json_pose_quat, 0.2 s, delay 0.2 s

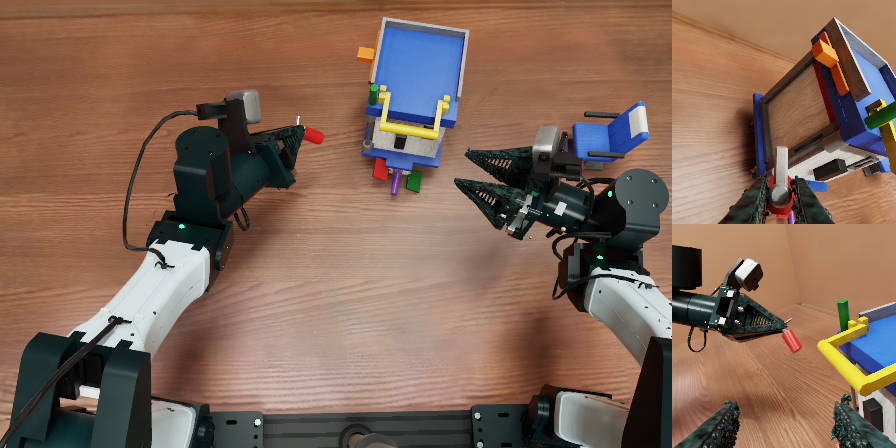R 312 -135 237, 43 90 -1, 88 -42 -22, 41. L 398 93 191, 74 -59 -33, -31 -72 62, 9. Camera 18 46 899, 33 -1 -95, -3 -100 0
{"right": {"position": [0.312, -0.135, 0.237], "rotation": [0.440, -0.638, -0.309, -0.551], "gripper": 0.041}, "left": {"position": [0.398, 0.093, 0.191], "rotation": [0.372, 0.814, 0.016, 0.446], "gripper": 0.009}}

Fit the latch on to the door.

{"right": {"position": [0.301, -0.090, 0.273], "rotation": [0.511, -0.627, -0.273, -0.521], "gripper": 0.042}, "left": {"position": [0.359, 0.067, 0.239], "rotation": [0.538, 0.752, 0.022, 0.379], "gripper": 0.000}}
